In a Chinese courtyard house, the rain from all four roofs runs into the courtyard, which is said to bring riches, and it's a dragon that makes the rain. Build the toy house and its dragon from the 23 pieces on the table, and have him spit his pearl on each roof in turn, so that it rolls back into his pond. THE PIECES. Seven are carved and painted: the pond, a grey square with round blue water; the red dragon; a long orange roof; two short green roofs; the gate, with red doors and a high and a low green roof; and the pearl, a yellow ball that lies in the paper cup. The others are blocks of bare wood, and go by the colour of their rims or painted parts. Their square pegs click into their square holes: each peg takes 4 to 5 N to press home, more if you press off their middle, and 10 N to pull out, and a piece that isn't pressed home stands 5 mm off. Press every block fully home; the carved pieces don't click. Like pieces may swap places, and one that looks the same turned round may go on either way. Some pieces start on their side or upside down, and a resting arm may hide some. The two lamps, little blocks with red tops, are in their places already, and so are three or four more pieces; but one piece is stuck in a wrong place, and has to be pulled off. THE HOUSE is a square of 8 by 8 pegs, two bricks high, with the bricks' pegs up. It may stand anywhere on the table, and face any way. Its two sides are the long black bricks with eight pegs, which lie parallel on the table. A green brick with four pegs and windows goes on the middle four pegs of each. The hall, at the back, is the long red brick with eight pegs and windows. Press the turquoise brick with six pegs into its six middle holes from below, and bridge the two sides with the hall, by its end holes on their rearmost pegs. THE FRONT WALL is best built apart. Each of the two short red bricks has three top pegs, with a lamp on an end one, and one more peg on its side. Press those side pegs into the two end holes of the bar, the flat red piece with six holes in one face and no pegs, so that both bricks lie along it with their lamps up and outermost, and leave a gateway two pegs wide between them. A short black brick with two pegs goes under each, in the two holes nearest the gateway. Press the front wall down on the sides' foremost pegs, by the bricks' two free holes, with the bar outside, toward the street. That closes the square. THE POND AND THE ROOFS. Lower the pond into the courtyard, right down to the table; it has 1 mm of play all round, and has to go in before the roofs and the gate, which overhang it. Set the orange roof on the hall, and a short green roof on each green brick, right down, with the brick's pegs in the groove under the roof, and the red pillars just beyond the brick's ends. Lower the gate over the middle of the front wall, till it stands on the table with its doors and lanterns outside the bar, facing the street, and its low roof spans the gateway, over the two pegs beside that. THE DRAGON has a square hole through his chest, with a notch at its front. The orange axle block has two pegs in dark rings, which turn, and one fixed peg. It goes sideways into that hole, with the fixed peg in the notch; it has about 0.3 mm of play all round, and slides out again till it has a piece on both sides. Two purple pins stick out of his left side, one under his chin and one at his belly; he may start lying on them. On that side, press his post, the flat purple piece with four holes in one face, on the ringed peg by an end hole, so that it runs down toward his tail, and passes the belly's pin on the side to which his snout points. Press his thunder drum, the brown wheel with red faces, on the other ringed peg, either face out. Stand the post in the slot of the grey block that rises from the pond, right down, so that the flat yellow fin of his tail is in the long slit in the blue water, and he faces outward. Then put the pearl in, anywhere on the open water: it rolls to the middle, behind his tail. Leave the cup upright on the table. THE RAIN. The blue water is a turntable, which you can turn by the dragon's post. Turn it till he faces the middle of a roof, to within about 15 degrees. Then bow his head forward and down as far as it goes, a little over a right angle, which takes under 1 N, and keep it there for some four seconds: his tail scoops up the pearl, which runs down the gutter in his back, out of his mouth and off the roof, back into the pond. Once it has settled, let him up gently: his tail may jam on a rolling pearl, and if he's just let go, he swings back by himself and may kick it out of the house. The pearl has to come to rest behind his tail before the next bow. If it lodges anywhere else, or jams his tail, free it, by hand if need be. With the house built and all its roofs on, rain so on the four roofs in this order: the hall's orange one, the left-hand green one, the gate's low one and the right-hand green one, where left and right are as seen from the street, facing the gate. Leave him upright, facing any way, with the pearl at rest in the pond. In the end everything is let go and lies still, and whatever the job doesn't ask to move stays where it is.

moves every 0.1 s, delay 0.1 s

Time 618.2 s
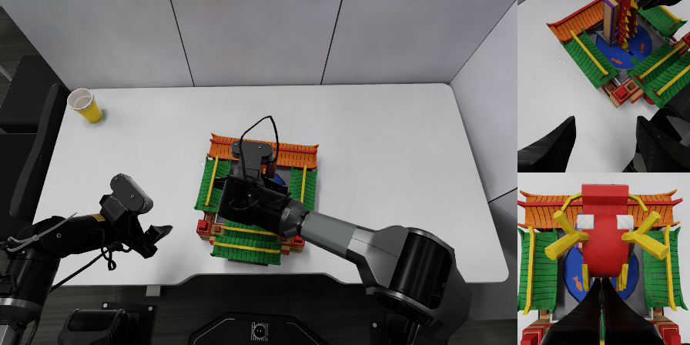C565 R496668326506587550599501486000 L447663301542581540570500428059

R503485519504500500500
R504488519504500499500
R505490520504500499500
R505491522503500498500
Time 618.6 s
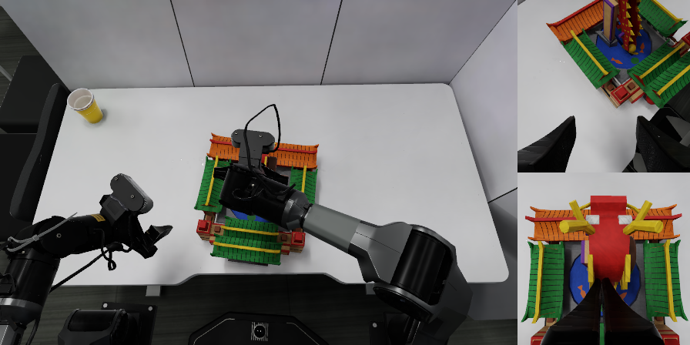C565 R496665330505585552599503487000 L447663301542581540570500428059

R504491523503499498500
R504492523503498498500
R500494520503494498500
R496495519503491498500
